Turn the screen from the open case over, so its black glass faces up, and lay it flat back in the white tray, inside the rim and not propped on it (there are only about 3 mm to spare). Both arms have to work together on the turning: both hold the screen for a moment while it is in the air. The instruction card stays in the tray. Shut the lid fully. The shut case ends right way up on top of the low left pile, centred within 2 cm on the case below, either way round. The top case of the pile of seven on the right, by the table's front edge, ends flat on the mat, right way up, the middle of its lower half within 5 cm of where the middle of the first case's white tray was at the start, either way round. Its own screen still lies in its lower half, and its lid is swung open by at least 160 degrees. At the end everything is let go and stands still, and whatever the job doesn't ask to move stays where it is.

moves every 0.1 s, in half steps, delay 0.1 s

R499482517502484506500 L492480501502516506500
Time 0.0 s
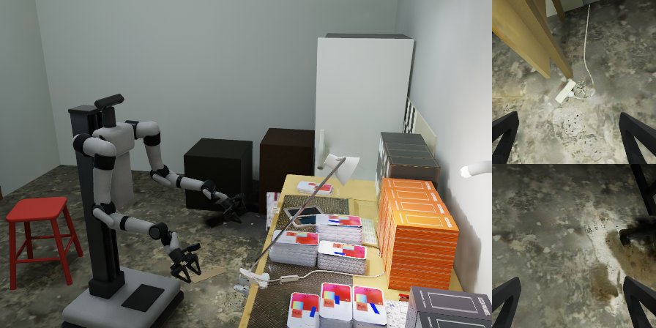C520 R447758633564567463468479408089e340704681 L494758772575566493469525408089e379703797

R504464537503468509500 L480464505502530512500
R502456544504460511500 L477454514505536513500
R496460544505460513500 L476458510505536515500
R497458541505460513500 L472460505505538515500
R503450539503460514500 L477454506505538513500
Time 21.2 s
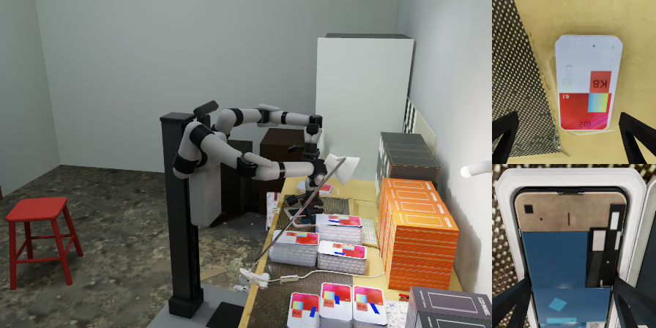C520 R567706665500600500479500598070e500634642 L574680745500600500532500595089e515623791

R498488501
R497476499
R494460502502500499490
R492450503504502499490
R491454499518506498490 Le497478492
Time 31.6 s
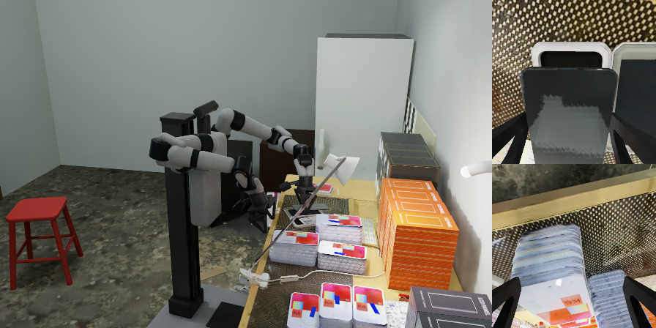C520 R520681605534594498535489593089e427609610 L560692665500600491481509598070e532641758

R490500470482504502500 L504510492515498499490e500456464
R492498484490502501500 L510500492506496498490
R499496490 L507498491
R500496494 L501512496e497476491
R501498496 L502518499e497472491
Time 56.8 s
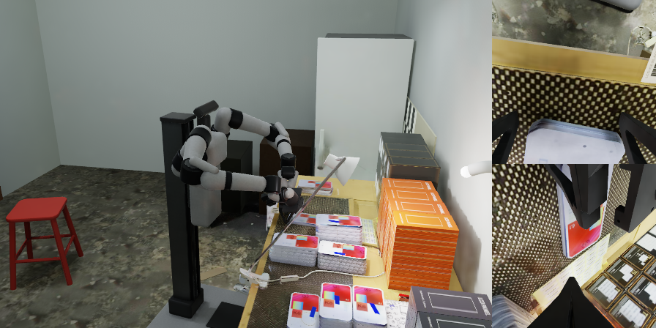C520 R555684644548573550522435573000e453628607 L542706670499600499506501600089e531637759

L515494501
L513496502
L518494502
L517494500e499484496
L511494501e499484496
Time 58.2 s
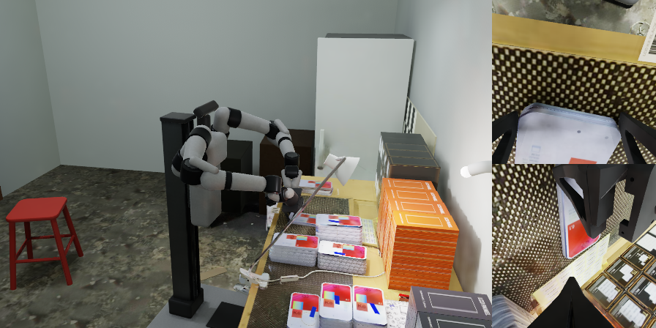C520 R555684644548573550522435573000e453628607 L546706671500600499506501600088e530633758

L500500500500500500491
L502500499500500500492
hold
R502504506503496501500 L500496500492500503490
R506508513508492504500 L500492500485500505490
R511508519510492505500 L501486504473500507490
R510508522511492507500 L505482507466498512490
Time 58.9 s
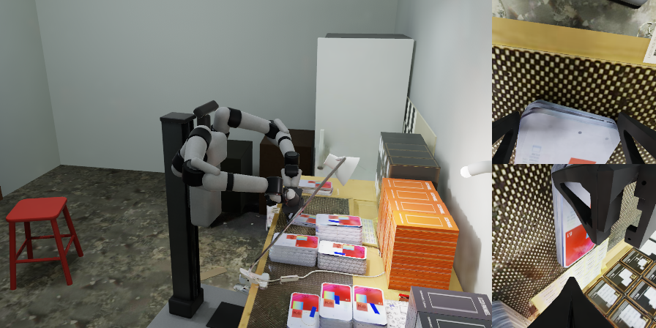C520 R555686645544573553521434572000e455630607 L545705670499600491508509599086e530633761

R510504524513490506500 L506482511462498513490
R512504521512490504500 L506482511464498512490
R510506524510490505500 L503486514464500512490
R510506524511490507500 L502484512462500513490
R512504523512490504500 L505486513464498512490
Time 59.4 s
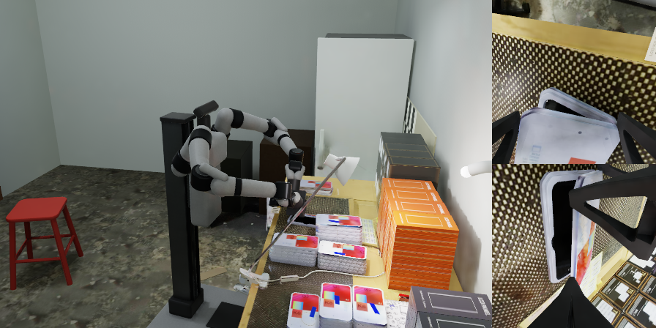C520 R557688649535570562520430569000e463635609 L546700671488591460506541591086e527635773

R512504521512492504500 L505488515464498512490
R509508525511490507500 L505486515462500511490
R510506522511490507500 L504490518463500511490
R512504523510492505500 L507494519468500511490
R512506523510492505500 L508494516468500511490
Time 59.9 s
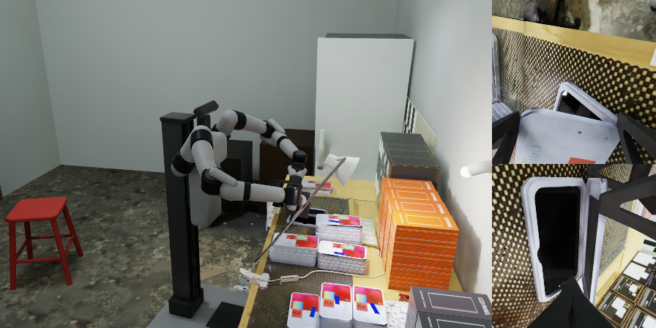C520 R559690654526566570519425564000e471640612 L545696673479571433500569572086e523639782

R513506531507494502500 L512496515474498509490
R517504536 L510500516483498506490
R517500536 L506500513487498505490
R512500521 L507500508492498503490
R508500518 L506504506
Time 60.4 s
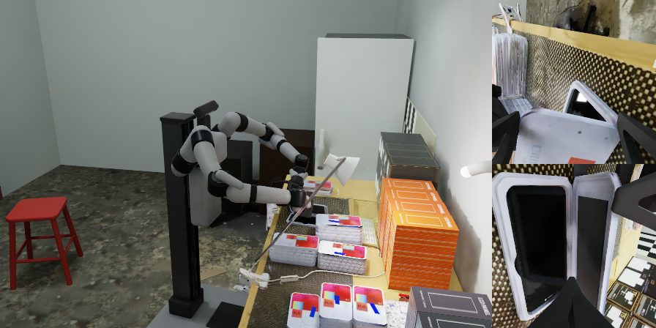C520 R561691660523564574518423561000e476642615 L546694675475555421495581558085e521643785

R510500518 L506502504
R510500522 L506500504
R510498522 L506500504
R510498518 L506500504
R510498518 L503500503
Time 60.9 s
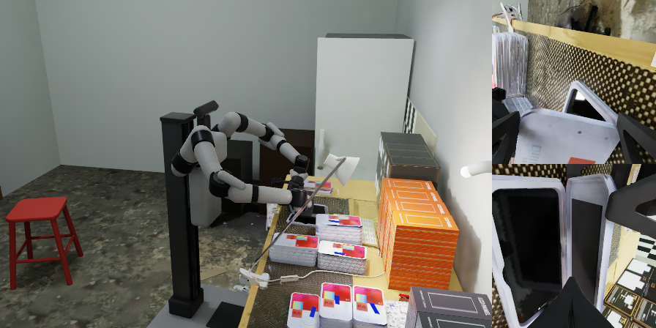C520 R563692664523563574518423561000e477643616 L546695675475555420494581558085e521644785

R512496517
R508496512
R506494506
R504498501
R504496501
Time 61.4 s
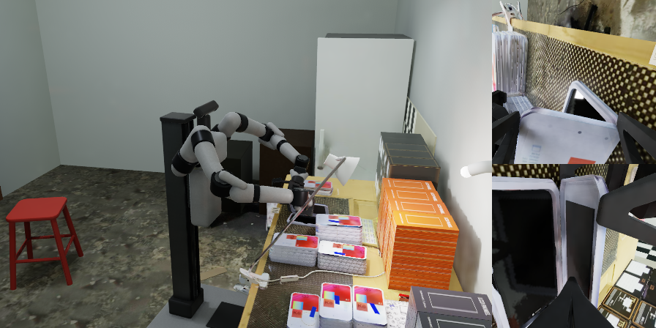C520 R564692666522563574518422560000e478643616 L547695675475555420494581558085e521644785

R504496501
R504496501
R504498499
hold
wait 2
L500500500500500500514
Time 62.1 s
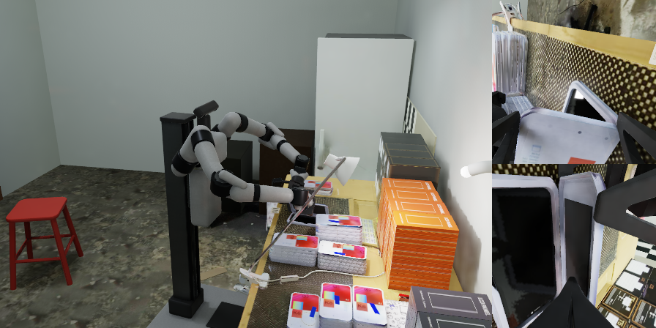C520 R564691666523563574518423561000e478643616 L547695676475555420494581558085e521644785

L500500500500500500505
L500500500500500500505
hold
hold
hold
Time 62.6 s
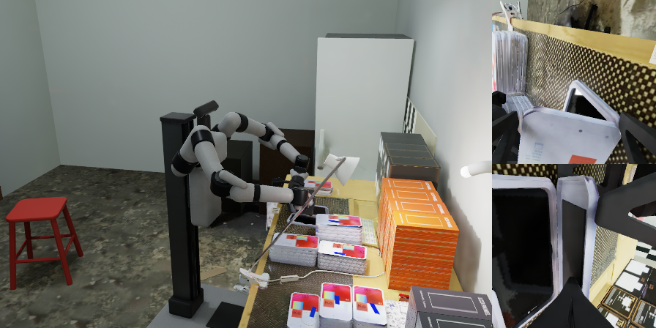C520 R564691666523563574518423561000e478643617 L547695676475555420494581558089e521643786

L475502507
L448502516
L431494522
L435488525
L465490514
R505490520 L469478513
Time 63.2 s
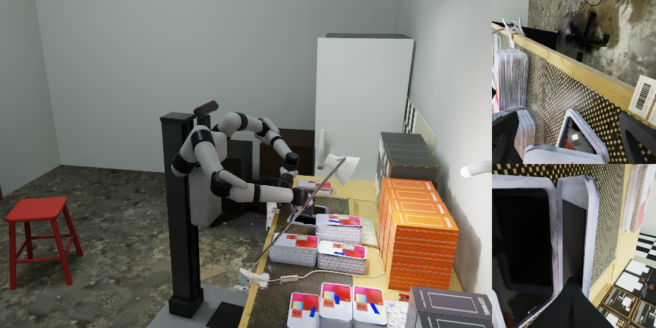C520 R564691666523563574518423561000e478643617 L534693680474555420494581558089e516638792

R511480537 L463462515
R511474543 L452454515
R513478555 L481474507
R515490562 L497494503
R515506573
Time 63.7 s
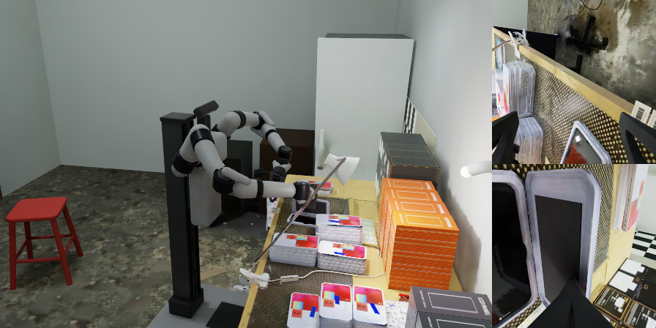C520 R568688674524564573519423561000e481641619 L526687682475556421496581558089e511631796

R515514573
R512532566
R510544558
R486524513501498504528
R465492472501500504528
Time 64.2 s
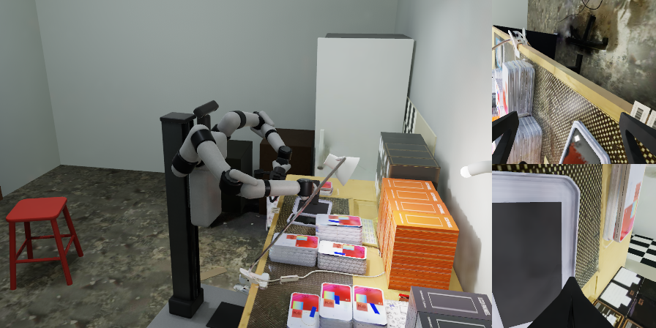C520 R572691690524563574516422561003e485644623 L527687682475556421495581558089e511631796

R466476450501502502521
R467468446499502503535
R458464451501498502532
R458462451500498500520
R472476461 Le502488495
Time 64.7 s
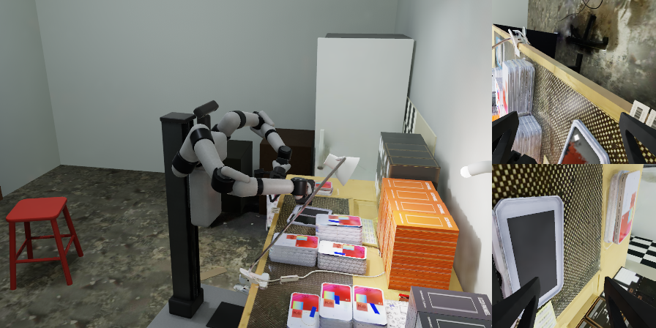C520 R564686680523564574518423561056e479640617 L527687683476556421495581558089e511631796

R474478473503500501533 Le502488493
R471478478503498503532 L506498498
R474478479503498501519 L501496496
R480482477
R480484486
